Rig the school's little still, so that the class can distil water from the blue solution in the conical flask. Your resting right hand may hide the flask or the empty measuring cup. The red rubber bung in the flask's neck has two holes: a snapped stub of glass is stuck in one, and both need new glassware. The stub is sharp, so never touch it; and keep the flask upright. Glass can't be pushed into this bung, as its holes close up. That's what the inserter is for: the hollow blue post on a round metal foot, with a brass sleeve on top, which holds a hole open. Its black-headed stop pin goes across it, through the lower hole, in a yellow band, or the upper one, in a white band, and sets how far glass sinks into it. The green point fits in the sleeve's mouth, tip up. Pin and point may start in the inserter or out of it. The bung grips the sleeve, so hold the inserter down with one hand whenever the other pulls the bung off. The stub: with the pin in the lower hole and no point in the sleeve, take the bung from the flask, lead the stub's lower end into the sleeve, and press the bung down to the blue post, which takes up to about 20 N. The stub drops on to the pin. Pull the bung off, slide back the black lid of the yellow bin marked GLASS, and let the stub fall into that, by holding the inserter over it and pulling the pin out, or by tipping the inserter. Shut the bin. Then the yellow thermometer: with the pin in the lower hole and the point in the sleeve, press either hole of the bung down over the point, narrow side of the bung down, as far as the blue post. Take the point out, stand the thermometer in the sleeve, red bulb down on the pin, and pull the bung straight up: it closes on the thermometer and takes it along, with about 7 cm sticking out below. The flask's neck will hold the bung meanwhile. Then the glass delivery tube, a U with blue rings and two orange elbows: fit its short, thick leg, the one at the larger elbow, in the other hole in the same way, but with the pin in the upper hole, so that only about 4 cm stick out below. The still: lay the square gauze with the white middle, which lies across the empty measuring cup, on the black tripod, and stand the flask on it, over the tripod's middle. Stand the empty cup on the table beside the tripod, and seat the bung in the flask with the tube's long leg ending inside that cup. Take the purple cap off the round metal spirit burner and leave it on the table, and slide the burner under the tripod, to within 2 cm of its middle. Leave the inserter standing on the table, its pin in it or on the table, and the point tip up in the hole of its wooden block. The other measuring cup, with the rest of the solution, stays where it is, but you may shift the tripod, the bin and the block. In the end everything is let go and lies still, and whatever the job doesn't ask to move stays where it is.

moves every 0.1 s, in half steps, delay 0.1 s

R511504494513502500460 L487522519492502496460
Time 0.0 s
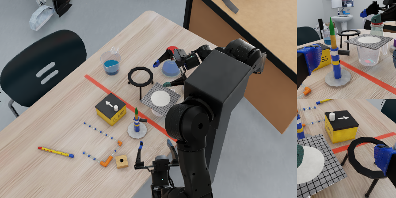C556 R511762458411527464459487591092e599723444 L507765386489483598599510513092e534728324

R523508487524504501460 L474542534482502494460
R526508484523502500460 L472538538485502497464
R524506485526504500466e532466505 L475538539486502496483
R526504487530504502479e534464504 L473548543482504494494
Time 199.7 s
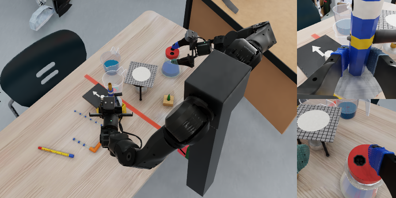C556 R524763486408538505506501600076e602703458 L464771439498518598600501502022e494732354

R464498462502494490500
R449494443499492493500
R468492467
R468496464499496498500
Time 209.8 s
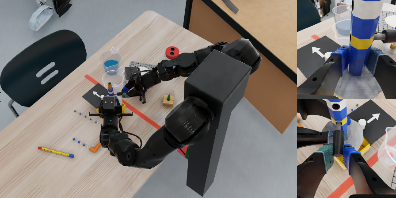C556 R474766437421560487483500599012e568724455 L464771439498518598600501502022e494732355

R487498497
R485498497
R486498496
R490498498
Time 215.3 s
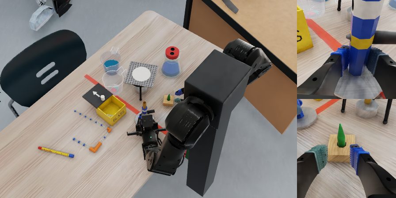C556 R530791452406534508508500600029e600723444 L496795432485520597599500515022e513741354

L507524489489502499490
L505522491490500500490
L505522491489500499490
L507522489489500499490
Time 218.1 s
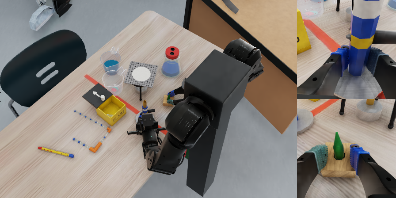C556 R522795453406534508508500600029e594728443 L497795433486520597599500515022e513741355

R496504501 L504522486489500499490
R496504501 L504522486489500499490
R497504500 L503522485492500499490
L503522485492500499490
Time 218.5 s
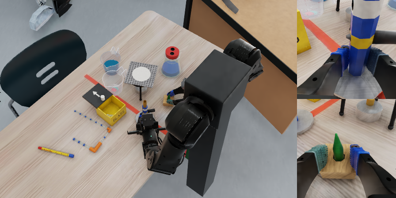C556 R521795453406533508508500600029e594728443 L497795433485520597599500515022e513741355

L504522486489500499490
L504522486489500499490
L503522485490500498490
L503522485492500499490
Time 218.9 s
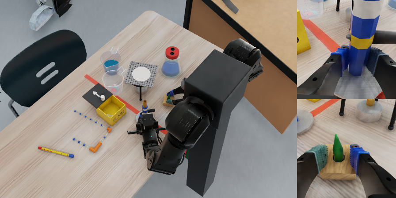C556 R521795453406533508508500600029e594728443 L497795434485520597599500515022e513741355

L503522485490500500490
L503522485489500499490
L503522485490502498490
L503522485492502499490
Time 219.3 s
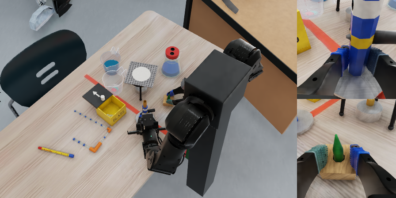C556 R521795453406533508508500600029e594728443 L497795433485520597599500515022e513741355

L503522485490500500490
L503522487489500499490
L504522486489500499490
L503522485490500500490
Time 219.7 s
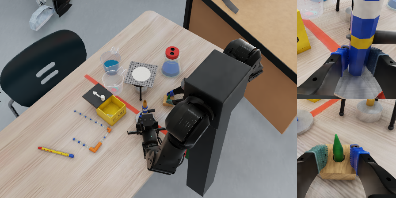C556 R521795453406533508508500600029e594728443 L497795433486520597599500515022e513741355

L503522485492500499490
L503522485492500499490
L503522485489500499490
L504522486489500499490
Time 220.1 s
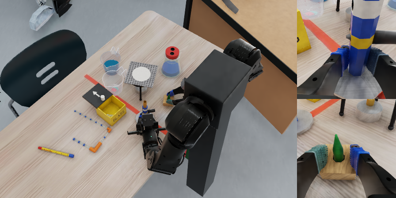C556 R521795453406533508508500600029e594728443 L497795433485520597599500515022e513741355

L504522486492500499490
L503522485492500499490
L503522485489500499490
L503522487489502499490
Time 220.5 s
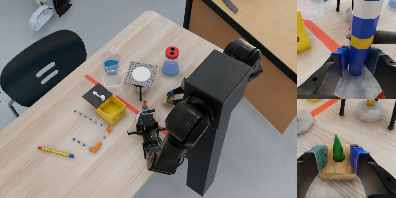C556 R521795453406533508508500600029e594728443 L497795433485520597599500515022e513741355

L504522486490502498490
L503522485490500500490
L503522485490500500490
L503522485492500499490
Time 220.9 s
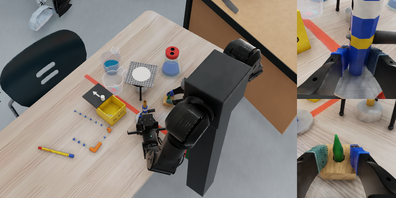C556 R521795453406533508508500600029e594728443 L497795433486520597599500515022e513741355

R502502499500500500470 L503522485492500499490
R502502499500500500470 L504522486489500499490
R503504500500500497484 L503522487489500499490
R503502500500500497488 L503522485489500499490
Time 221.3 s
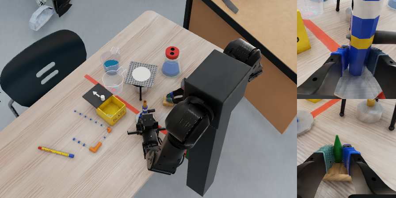C556 R521795453406533508508500600012e594728443 L497795434485520597599500515022e513741355

R504502499499500498488 L503522485492500499490
R504504499499500498488 L503522485492500499490
R503502500 L503522485489500499490
R504502502 L501522486489500499490
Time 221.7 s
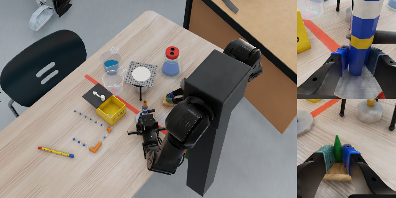C556 R521795453406533508508500600012e594728443 L497795433485520597599500515022e513741355

R507492505 L503522485492500499490
R509482505 L503522485492500499490
R507466505 L503522485489500499490
R501454504 L503522487489500499490
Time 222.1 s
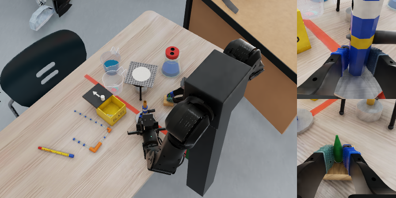C556 R522793453407537507507500600012e596725444 L497795433485520597599500515022e513741355

R492436496501500507490 L503522485490502498490
R485422494502500509490 L503522485492500499490
R463412476500498516490 L503522485490500500490
R444408463500496523490 L503522487489500499490
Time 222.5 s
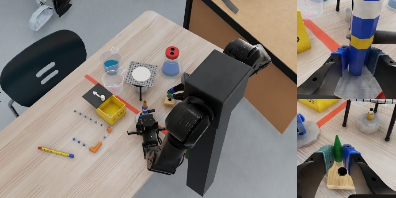C556 R520782451406535506507499600012e600720447 L497795433485520597599500515022e513741355

R435406452500496526490 L503522487489500499490
R435406455500496526490 L503522485492500499490
R432404455500496526490 L503522485492500499490
R431402456501496527490 L501522486490500500490
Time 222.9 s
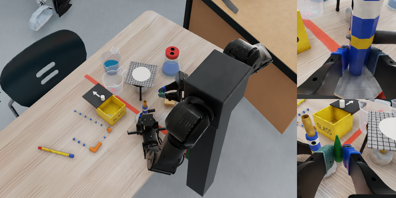C556 R508767441403523503504500600012e600720447 L497795433485520597599500515022e513741355

R433406456501496527490 L501522486489500499490
R438414455500496526490 L503522485489500499490
R463450471498500517490 L503522485489500499490
R486482486498502510490 L503522485492500499490
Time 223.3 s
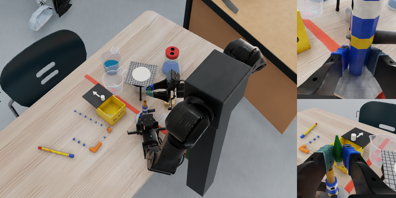C556 R497754433401510502502500600012e596724446 L497795433485521597599500515022e513741355

R498504494501504504490 L503522485492500499490
R499506496501504504490e501514482 L503522485489500499490
R499504496499504506490 L503522487489502499490
R500502500499506506490 L503522485492502499490
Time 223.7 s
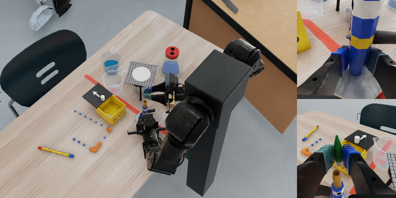C556 R497757431401511503503500600012e595726444 L497795433485521597599500515022e513741355

R498496501501504507490 L501522486492500499490
R498492501501502507490 L503522487490500500490
R498488504 L503522487489500499490
R500488503 L501522486489500499490
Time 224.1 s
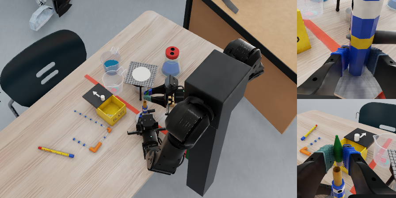C556 R496758431401510505505500600012e595727442 L497795433486520597599500515022e513741355

R500486503 L504522486489500499490
R500488503 L503522485490500500490
R500488503 L503522485492500499490
R500488503 L503522485492500499490
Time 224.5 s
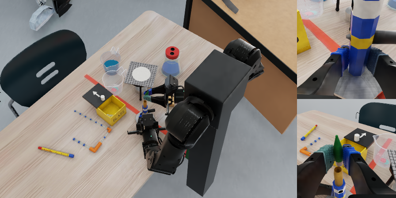C556 R496758431401510505505500600012e595728442 L497795433485520597599500515022e513741355

R500486503 L503522485489500499490
R500486503 L501522486489500499490
R500492503 L503522485490500498490
R500492503 L503522485492500499490
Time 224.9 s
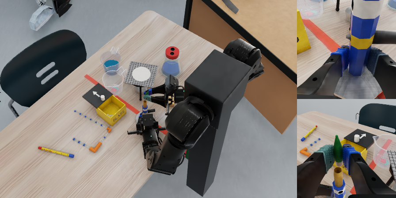C556 R496758431401510505505500600012e595728442 L497795433485520597599500515022e513741355

R500490503 L503522485490500500490
R500490503 L503522487490500500490
R500492503 L504522486489500499490
R500492503 L503522485490500498490
